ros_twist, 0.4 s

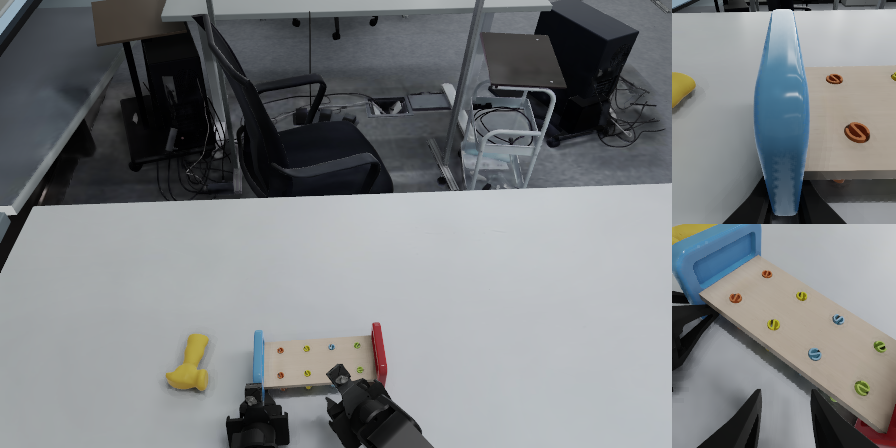R 421 -61 76, 69 43 -59, 61 -78 14, 33. L 457 78 18, 94 3 -34, 3 -100 0, 15. Camera 38 -31 910, 69 -4 -73, -5 -100 1

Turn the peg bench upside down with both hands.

right_twist: {linear: {x: -0.012, y: -0.082, z: -0.038}, angular: {x: 0.23, y: -0.22, z: -0.57}}
right_gripper: {position: 0.034}
left_twist: {linear: {x: -0.001, y: -0.003, z: 0.000}, angular: {x: -0.01, y: 0.00, z: -0.02}}
left_gripper: {position: 0.013}
